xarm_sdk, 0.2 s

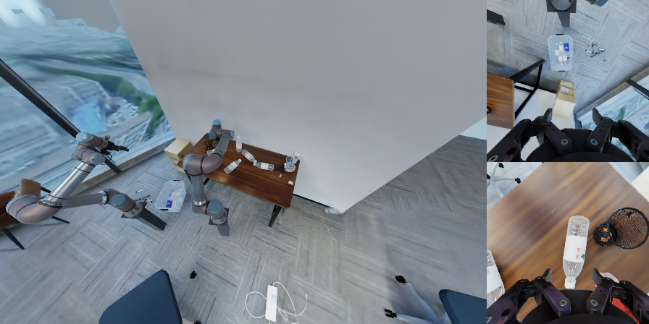R 647 -329 96, -2 4 -100, 89 46 0, 88. L 370 469 261, 48 0 -88, -2 100 -1, 87. Camera -422 -669 1125, 65 5 -76, 7 -100 0
right.set_servo_cartesian([646.5, -328.6, 95.6, 179.8, -2.5, 117.4])
right.set_gripper_position(850)
left.set_servo_cartesian([370.1, 469.5, 261.5, -179.3, 28.8, -178.7])
left.set_gripper_position(847)

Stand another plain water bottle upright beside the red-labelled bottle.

right.set_servo_cartesian([640.7, -298.8, 82.8, 180.1, -20.6, 111.3])
right.set_gripper_position(846)
left.set_gripper_position(848)
